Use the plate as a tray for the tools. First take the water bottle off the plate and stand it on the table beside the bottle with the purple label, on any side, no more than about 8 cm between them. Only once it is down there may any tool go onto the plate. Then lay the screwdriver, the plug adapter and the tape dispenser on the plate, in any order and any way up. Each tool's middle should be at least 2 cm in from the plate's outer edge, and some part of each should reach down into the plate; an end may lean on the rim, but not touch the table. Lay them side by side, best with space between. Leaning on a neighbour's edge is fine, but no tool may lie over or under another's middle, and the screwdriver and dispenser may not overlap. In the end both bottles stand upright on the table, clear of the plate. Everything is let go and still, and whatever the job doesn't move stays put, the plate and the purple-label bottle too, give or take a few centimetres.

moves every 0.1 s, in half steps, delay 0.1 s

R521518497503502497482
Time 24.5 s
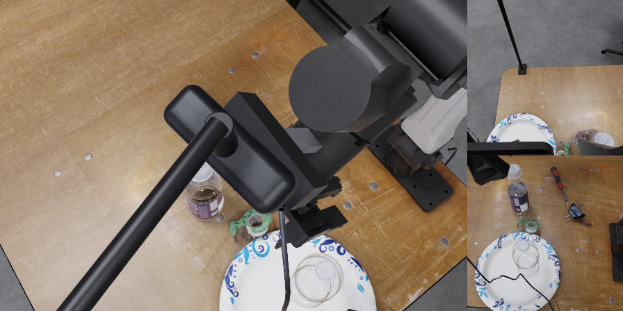C566 R506623287438567458445500583074

R543536494505506494482
R562554497506510489493
R571564496507512488507
R567564501507516488500
R564564501507518488500
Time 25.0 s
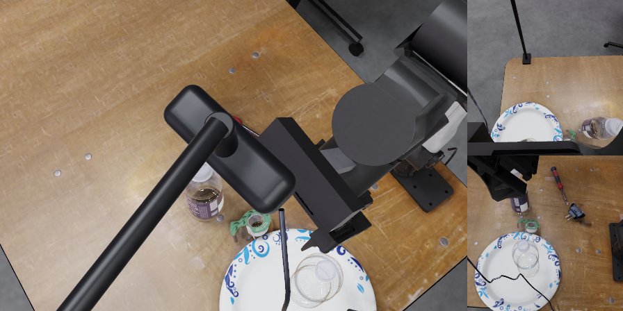C566 R518630286441571461445500583055

R564562501507520488500
R563562502507522488500
R542546506506518492500
R538546510508518491500
R537544512508518491500
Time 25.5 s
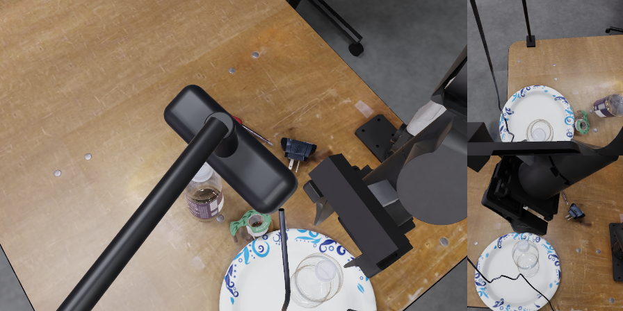C566 R528638283442574465449501586055

R541548513509516489500
R537542512509512492500
R524542515509512492500
R515540513509512492500
R513540513509510492500
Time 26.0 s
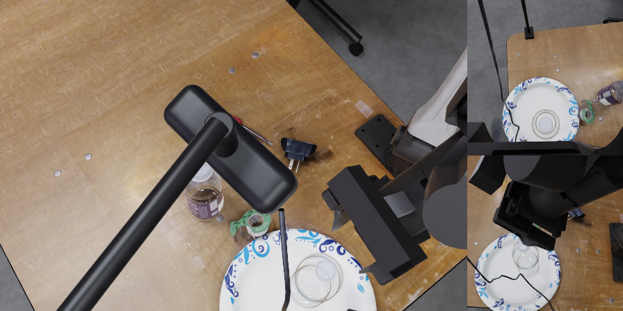C566 R534643283443576469453501588055

R512538510508508494500
R511538509509506495500
R511536506509506495500
R509532505507506495500
R507530504507506495500
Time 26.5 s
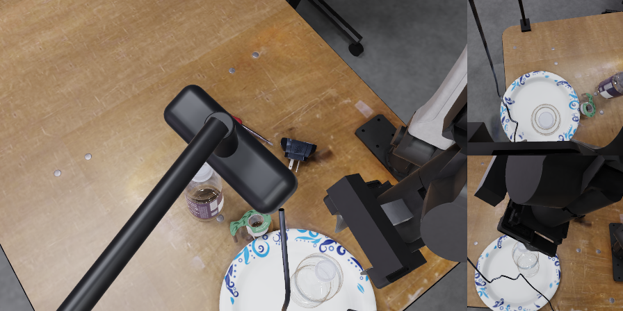C566 R536647283444578472456501590055

R505528504505506497500
R502522504505504497500
R502520504506504499500
R502518504506504499500
R502518504506504499500
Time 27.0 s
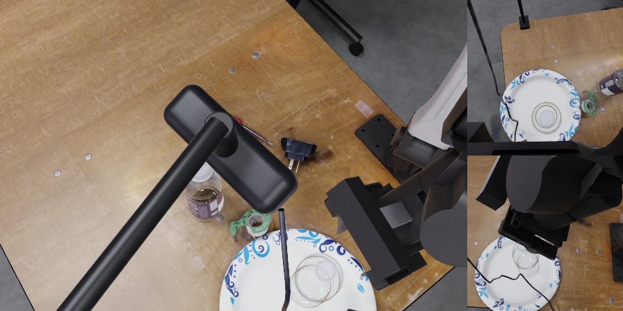C566 R536648283445579473457501590055

R501518506505502497500
R501514506
R500510503
R502506501
R500506503
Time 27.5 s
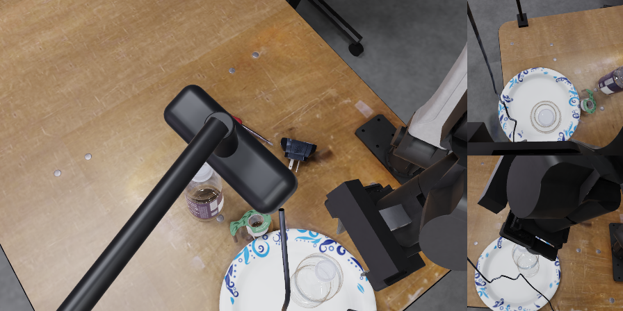C566 R537650283445579474457500591055

R499504502
R500504500
hold
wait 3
R493516496
R482534493
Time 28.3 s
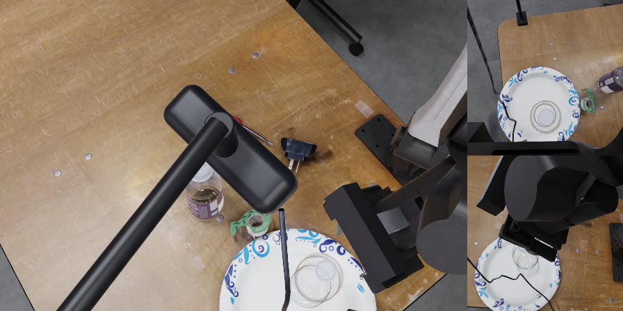C566 R537651283445580475457499590055

R473546488
R467540483
R468528476493498505500
R475512477492496506500
R478508479493496505500
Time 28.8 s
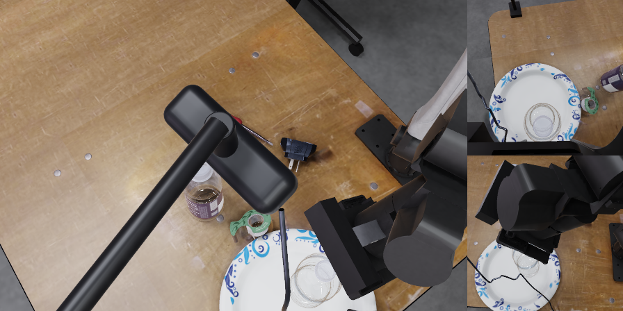C566 R533660283446581477459498591055

R478508482496496505500
R479512485
R482514488
R480512489
R480512489
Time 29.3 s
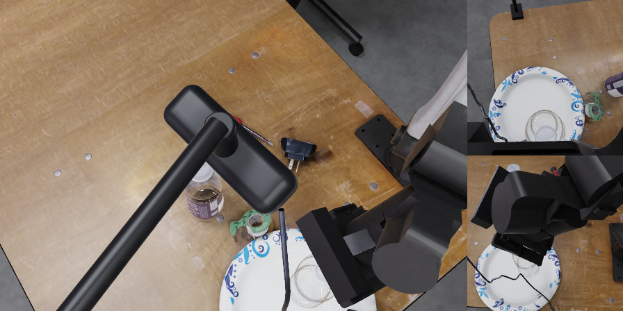C566 R531662281446581477458498591055

R480510489
R485506490
R489502491
R491500492
R492500494
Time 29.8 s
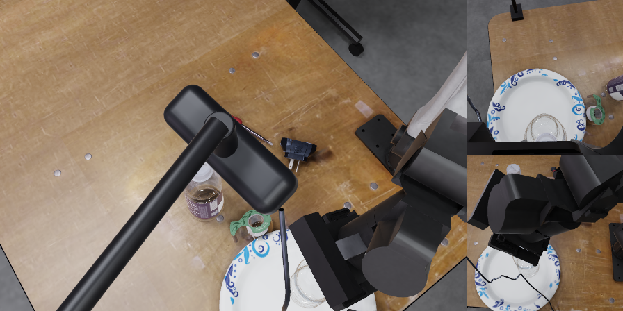C566 R530664280446581476458498591055

R494500495
R494500495
R494500498
R496500499
hold
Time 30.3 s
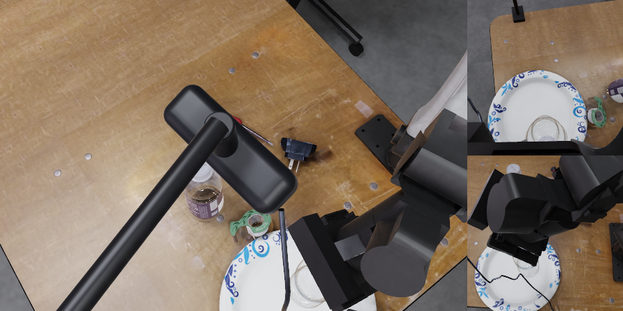C566 R529664280445580475457499590055

hold
hold
hold
R500500500500502500460
R500500500500502500460
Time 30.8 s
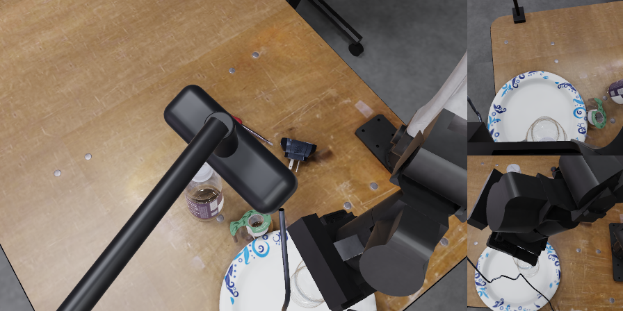C566 R529664280445580475457499590042

R500498500500502500472
R502498501500502500486
R502498501500502500486
R502498501500500500486
R493472505
R485448509
